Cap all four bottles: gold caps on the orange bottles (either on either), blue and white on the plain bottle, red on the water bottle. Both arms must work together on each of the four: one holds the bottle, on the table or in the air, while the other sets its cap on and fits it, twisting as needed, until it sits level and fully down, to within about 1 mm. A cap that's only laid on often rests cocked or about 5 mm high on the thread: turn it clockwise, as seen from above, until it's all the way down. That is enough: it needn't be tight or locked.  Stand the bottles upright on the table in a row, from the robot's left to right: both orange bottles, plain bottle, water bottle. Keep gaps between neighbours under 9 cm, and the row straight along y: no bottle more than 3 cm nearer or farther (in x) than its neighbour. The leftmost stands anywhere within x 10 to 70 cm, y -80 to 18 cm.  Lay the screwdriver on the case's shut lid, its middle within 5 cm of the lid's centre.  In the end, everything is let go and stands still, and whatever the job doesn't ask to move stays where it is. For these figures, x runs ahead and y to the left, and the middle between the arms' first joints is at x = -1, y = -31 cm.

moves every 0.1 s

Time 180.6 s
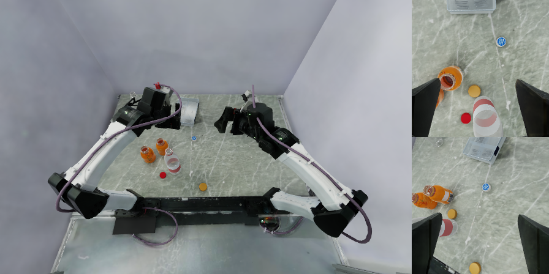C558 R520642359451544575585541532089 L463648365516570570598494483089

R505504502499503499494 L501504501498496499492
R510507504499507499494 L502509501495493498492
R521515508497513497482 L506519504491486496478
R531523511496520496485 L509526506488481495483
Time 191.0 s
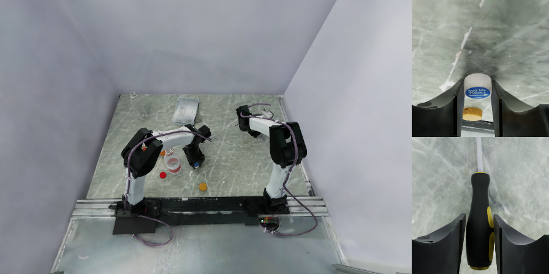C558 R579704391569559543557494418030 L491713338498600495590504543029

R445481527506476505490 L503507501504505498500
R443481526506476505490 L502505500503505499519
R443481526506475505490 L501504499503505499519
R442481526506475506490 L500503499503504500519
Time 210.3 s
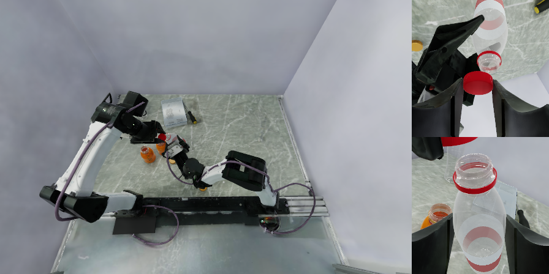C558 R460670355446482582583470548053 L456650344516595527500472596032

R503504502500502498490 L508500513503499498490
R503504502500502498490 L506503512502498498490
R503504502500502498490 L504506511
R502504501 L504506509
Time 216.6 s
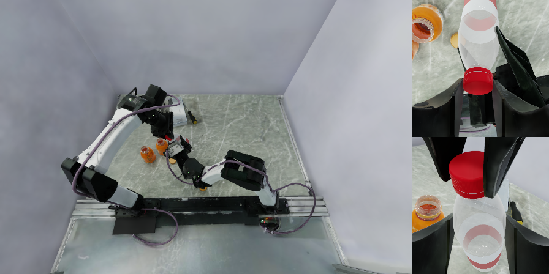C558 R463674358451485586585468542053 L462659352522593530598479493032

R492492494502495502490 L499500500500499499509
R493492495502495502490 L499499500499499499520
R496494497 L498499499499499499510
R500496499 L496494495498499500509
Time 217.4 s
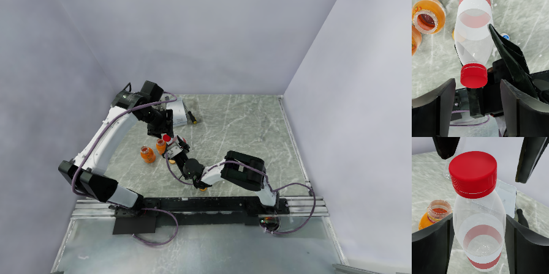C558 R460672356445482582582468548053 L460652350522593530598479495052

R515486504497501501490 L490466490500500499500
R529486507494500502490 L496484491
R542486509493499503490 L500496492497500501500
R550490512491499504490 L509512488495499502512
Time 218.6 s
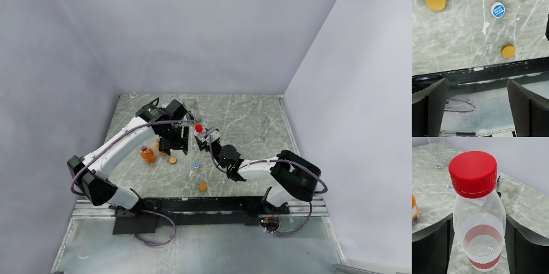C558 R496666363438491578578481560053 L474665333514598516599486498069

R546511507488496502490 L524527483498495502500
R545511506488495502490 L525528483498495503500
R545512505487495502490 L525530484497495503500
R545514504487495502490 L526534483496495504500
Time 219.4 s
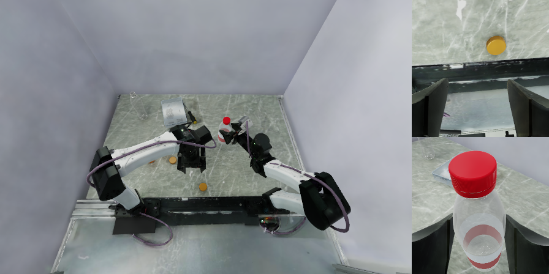C558 R525664370434497575575493566053 L490683320507600506600493502069

R542514500486493503490 L524535480495495505500
R539513501488494503490 L524535480495495504500
R534510501491495503490 L523534481495496504500
R521506500493496503490 L517525486496497502500
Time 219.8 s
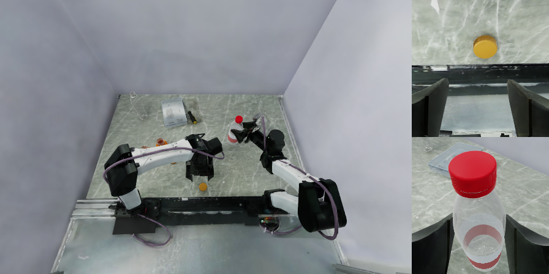C558 R538665372431500572572499569053 L498693314502600502600498505069

R512508500495498503490 L513523489497498501500
R507511502496499502490 L508521492498498501500
R507513504497501502490 L506523493
R508511504498503502490 L504522493498499502500
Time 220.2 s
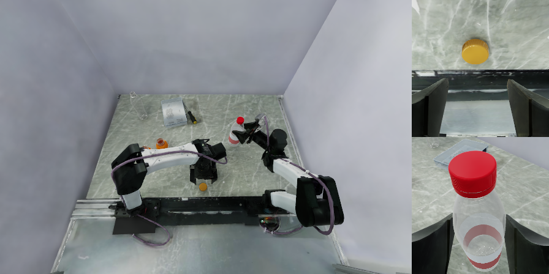C558 R539667371427501569569501573053 L501698313502600501600498506069

R509511504498504502490 L501519494
R509512503497505502490 L498516495
R508514503496505502490 L496514495498500502500
R508515502495505501490 L496514495498500503500
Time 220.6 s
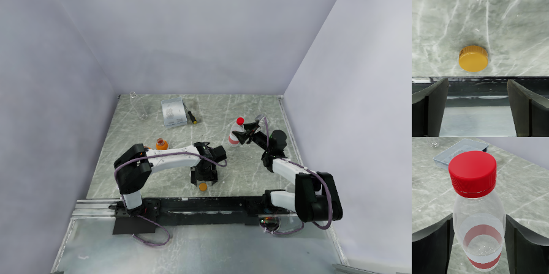C558 R539669371427501568568501573053 L502703312502600501600498507069

R508515502495505501490 L496513495498500503500
R508514502495505501490 L495512495498500503500
R508514502495505501490 L493511494498501503500
R508514502495505501490 L493509494498501503500
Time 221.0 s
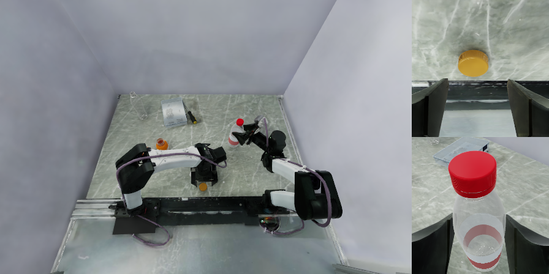C558 R539671371427502568568502573053 L502705312502600500600498507069

R508512502496505501490 L494508494498501503500
R508511502496505501490 L494506495498501503500
R508510502496505501490 L494506495498501503500
R509509503496505501490 L494505495498501503500
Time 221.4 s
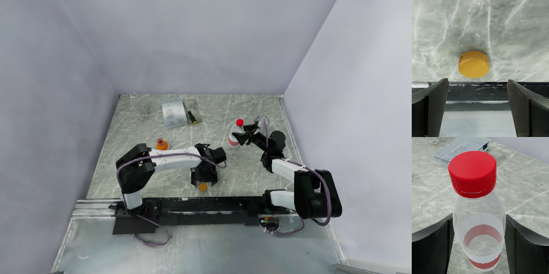C558 R539672371427502568568502573053 L502706312502600500600498507069

R508509503496505501490 L494505495498501503500
R508508503496505501490 L494505495498501503500
R508508503496505501490 L494505495498501503500
R508508503496505501490 L494505495498501503500
R508508503496505501490 L494504495498501503500
R508508503496505501490 L495503496498501502500
R508508503496505501490 L497501498
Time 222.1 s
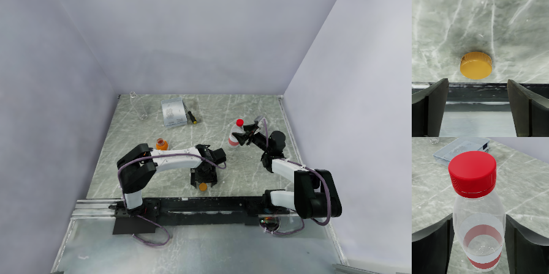C558 R539672371427502568568502573053 L501707311500600499600500507069

R508508502496505501490 L498500499
R506507502497504501490
R504505502498503501490
R503503502498503501490
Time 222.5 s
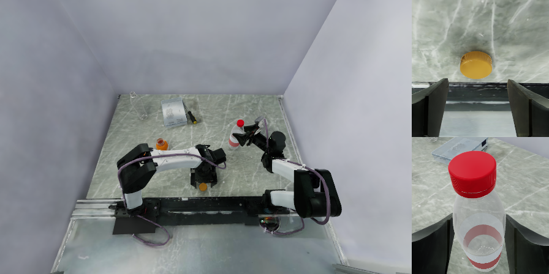C558 R540673371428503569569505572053 L501707311500600499600500507069

R503502502499503500490
R504501502
R503501502
R503500502
R503500502
R503500502
R503500502
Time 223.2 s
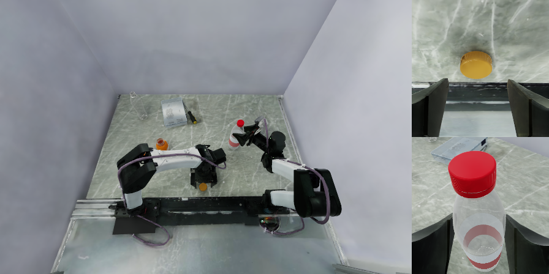C558 R540673371428504570570505572053 L501707310500600499600500507069

R503500501
R503501501
R502500501
hold
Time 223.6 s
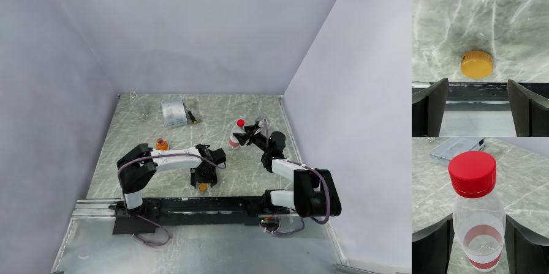C558 R541673372429504570571505571053 L501707310500600498600500506069

hold
hold
R501500500500501500516 L501502500
R501501499500501500516 L502504501501499500500
R501500499500500500530 L503508501
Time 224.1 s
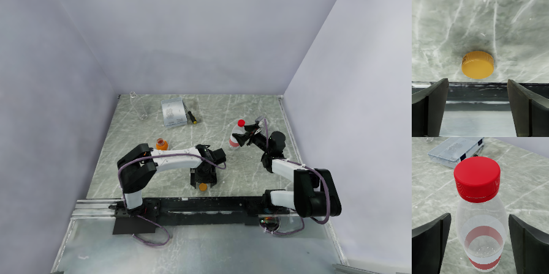C558 R541674372430504571571505570069 L500707310499600498600501506069

R500500499500500500518 L503512502
R502500495499499500512 L505515503
R504500491498499500500 L506517503502499497500
R511499481497498500500 L507516504502499497500
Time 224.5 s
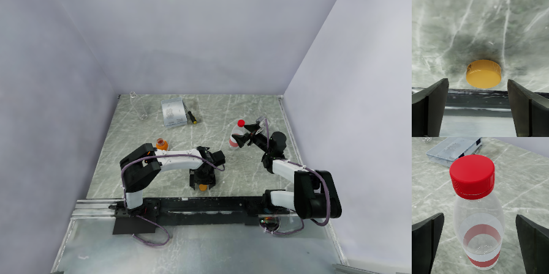C558 R543673371431504572572505569084 L499712309497600497600503506069

R517498472496497501500 L507515504502499497500
R520496468497497501500 L508511504502499497480
R520494467498496501500 L507508504502499497480
R511498474497495500500 L505507503502499498460
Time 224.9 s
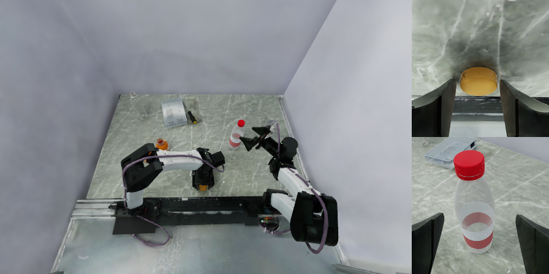C558 R552668365434501575575503566084 L500713310499600497600501506047

R505502480496495500500 L501506503502499500472
R493510483494493501500 L500505503502499501480
R488514482494493501500 L500505503502499501485
R478514476496492500505 L499504502502499501485
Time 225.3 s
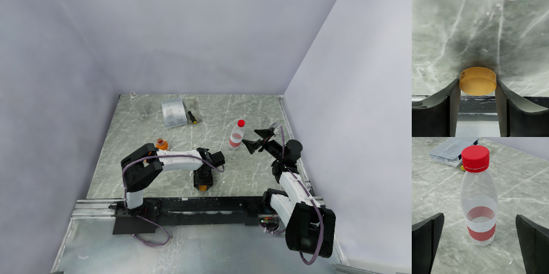C558 R552668360432502573573504568084 L500713309500600497600501506039

R472513471497492500505 L498503502502499502485
R463510471500491500500 L497494502
R461509475501492500500 L495485502501499503490
R460512484502493501500 L495473507502496502490
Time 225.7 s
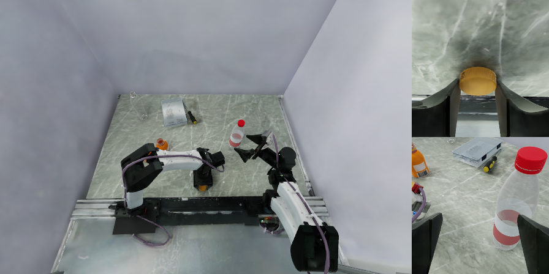C558 R540669350424499564564500576088 L499713309498600496600503506039

R460511490503495501500 L496462514502492500490
R461513498503496502500 L498457527505485496490
R461509504504496503500 L495456536506479493490
R463507509505497503500 L489459540506475493490
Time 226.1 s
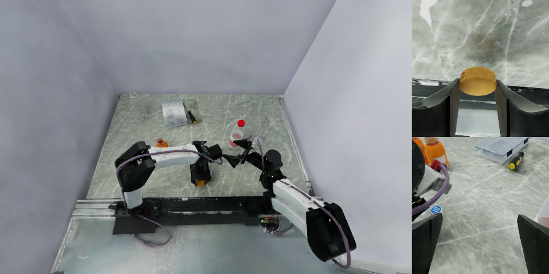C558 R527677347417502556556504583088 L496705314498600496598503517039

R463504510506497503500 L487462540506474494490
R462500509508497504500 L487465539505474494490
R460493509509496505500 L488465538505473494490
R457491511509495505500 L488464540506473493490
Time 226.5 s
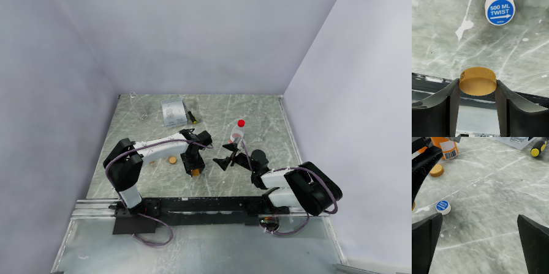C558 R515688346414509551551507586088 L490699325501600497591500541039

R455488514509495506500 L488463540506472493490
R453488514509494506500 L488462540506472493490
R453493512508494506500 L488462540506472493490
R452496510507493505500 L487462540506472493490
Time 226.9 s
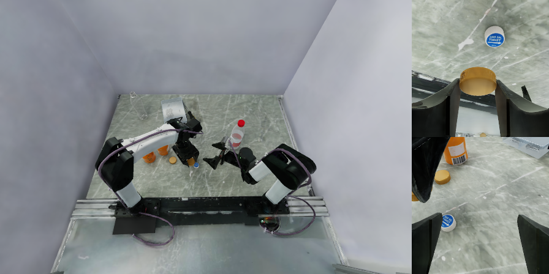C558 R502691349411507545545505589088 L484692336504600501578496562039

R452497509506493505500 L486462540506472493490
R451497508506493505500 L486462540506472493490
R451498508505493504500 L486462540506472493490
R451501507504492504500 L485461540506471493490
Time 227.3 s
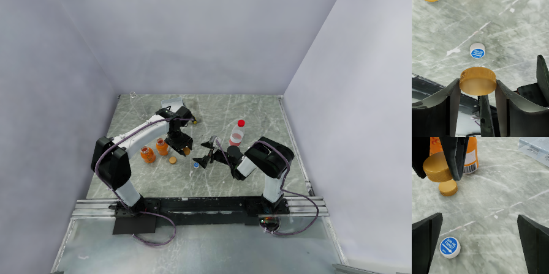C558 R488694350407505538538504592088 L478685348507600505559492580039

R451503506504492503500 L485461540506471493490
R451506505503492502500 L484462540505471493490
R450508503503491502500 L484464539505471493490
R450509503502491501500 L484468538504472494490
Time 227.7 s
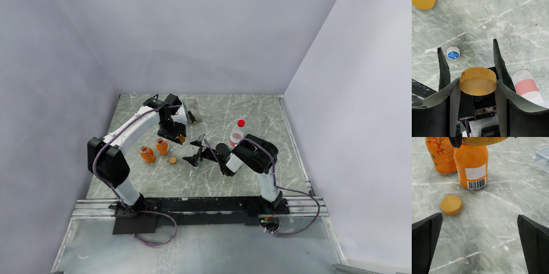C558 R476696352405502532532503595088 L473676358509599511539486591039

R453511502501492500500 L485472537503473495490
R466510499500493499500 L490480528502479496490
R472508498500495499500 L491482525502481496490
R478507498500496499500 L492483522502483496490
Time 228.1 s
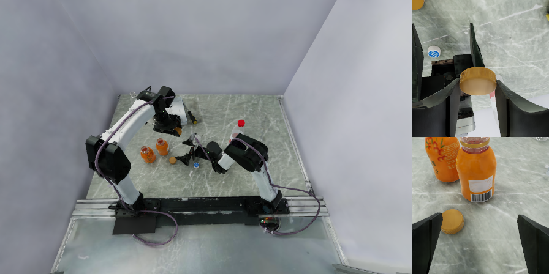C558 R465699354404501527527502596088 L468671366510599514518485597039

R478505499501496500500 L492481524503484496490
R481505498501496500500 L494483520503487497490
R484503498501497500500 L496485517503489497490
R485502498 L497486515503490497490
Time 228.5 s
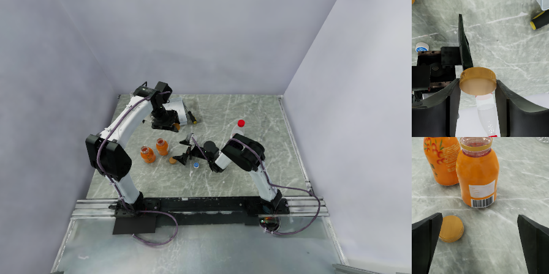C558 R462700355403501526526502597088 L466668370510598515508484598039

R485501498 L496487516503490498490
R485501498 L496487516503491498490
R487502499 L496487516504491498490
R488503499 L497487515504492498490
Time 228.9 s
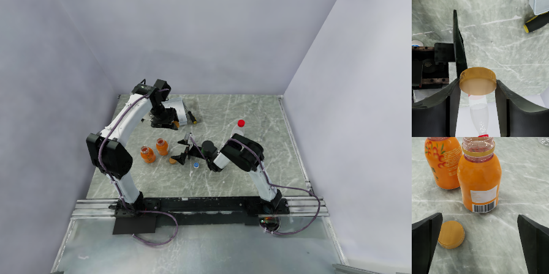C558 R459699355403501525525502597088 L465667372510598515502484599039

R488502499 L496487515504492498490
R489502498 L497488514504493498490
R491502498 L498490512504495498490
R492502498 L499491509503496498490
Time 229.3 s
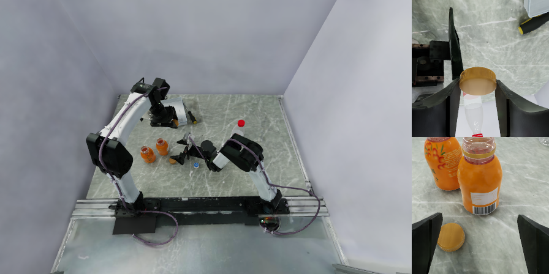C558 R458699355403501525525502597088 L464666374510598516499484599039

R492502499 L500491509503496499490
R492502499 L500491509503496499490
R493501499 L500491509504496498490
R493501498 L500491508504497498490
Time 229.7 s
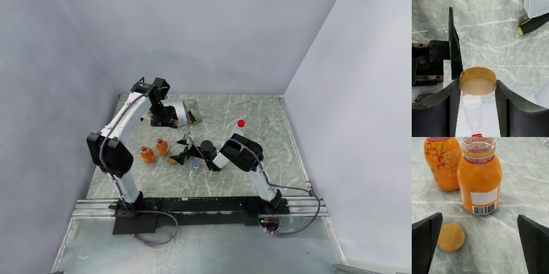C558 R458699355403501525525502597088 L464666374510598516499484599039

R493501498 L500491508504497498490
R493501498 L500491508504497498490
R493501498 L500491508504497498490
R493501498 L500491508504497499490
R494501499 L500491508504497499490
R496501499 L500491508504497499490
R498501500 L500491508504497499490
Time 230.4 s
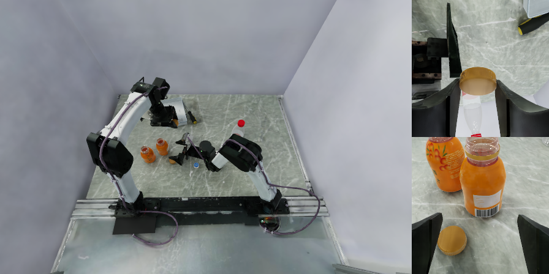C558 R457700354403501524524502597088 L464666374510598516498484599039

L500492507504497499490
L500492507504497499490
L500492507504497499490
L500492507504498499490
L500492507504498499490
L500492507504498499490
L500492507504498499490
L500492507504498499490
L500492507504498499490
L500492507504498499490
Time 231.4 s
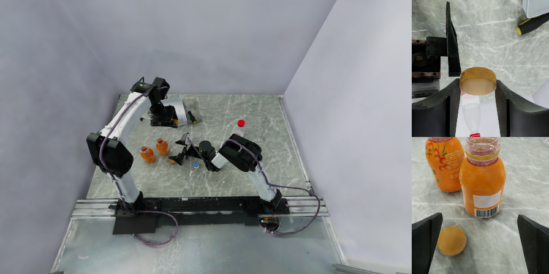C558 R457700355403501524524501597088 L464666374510598516497484599039

L500493506504498499490
L500494505503499499490
L500496503
L499497502
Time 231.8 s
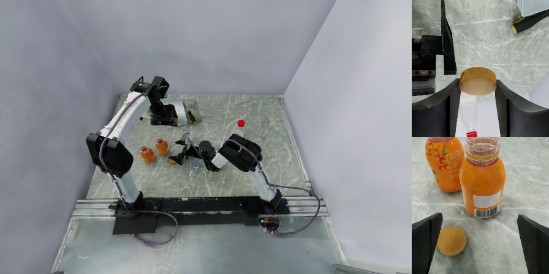C558 R457700355403501524524501597088 L464665376510598518496482598039

L500497501
L500498501
L500498500
R496502502 L501499502
R491504503499500499500 L501500504
R480506507 L502502505
R471507508 L502503506
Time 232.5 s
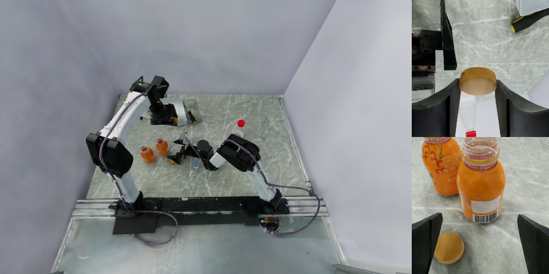C558 R454700356403501524524501597088 L464664376511598519496481598039

R466505509 L502505506
R467505509 L502505505
R476505507499501499496 L502506505
R483504506 L502506504
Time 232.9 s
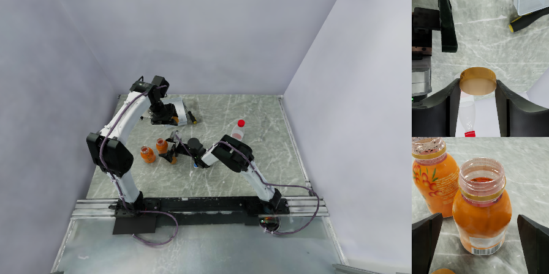C558 R443700358403500523523501597088 L464665377511597520496481598039

R493505504499501499468 L502505504
R497504503499500499471 L501505504
R500501501499500500469 L501505503
R501500501500500500484 L501506503
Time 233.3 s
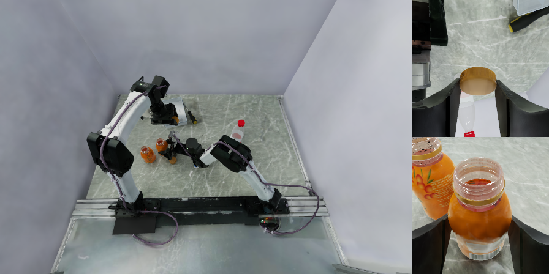C558 R441701359403501524524501597062 L464665377511597520496480598039

R502500501500500500485 L501506503
R502501500499500499485 L502506503
R503496501500501499490 L501506503
R504490503 L501507503
